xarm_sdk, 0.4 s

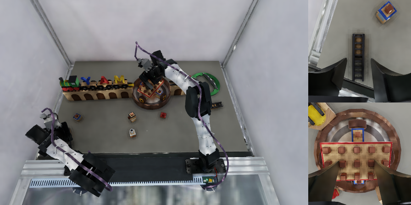R 471 -28 111, 36 47 -80, 82 -58 2, 78. L 153 433 63, 67 23 -71, 33 -94 1, 52. Camera -184 -23 902, 54 -2 -84, -2 -100 2
right.set_servo_cartesian([470.7, -27.8, 110.9, 178.5, -36.4, 55.5])
right.set_gripper_position(784)
left.set_servo_cartesian([153.0, 433.2, 62.9, 179.0, -44.9, 20.2])
left.set_gripper_position(523)

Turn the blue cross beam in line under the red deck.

right.set_servo_cartesian([473.6, -29.4, 120.9, 177.7, -37.6, 56.1])
right.set_gripper_position(373)
left.set_gripper_position(522)
